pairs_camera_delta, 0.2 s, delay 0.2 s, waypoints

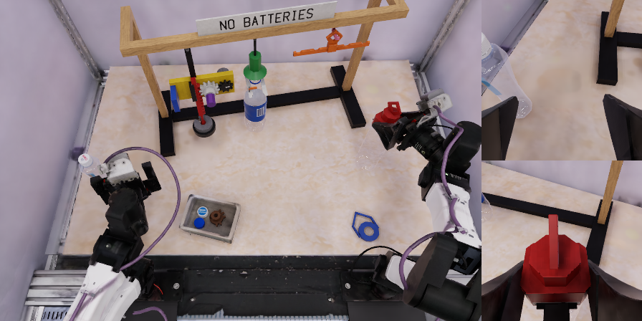R 364 -101 871, -48 -71 52, 88 -42 24, 56. L -287 30 895, -32 -74 59, 94 -29 15, 87. Camera 960, -4 -49 -87

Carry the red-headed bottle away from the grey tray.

R: position x=+37 y=-9 z=-10 rotation rx=+2.3 ry=+4.0 rz=+5.1 grip=-41 | L: position x=-28 y=+9 z=+0 rotation rx=+1.6 ry=-6.1 rz=-12.0 grip=+1
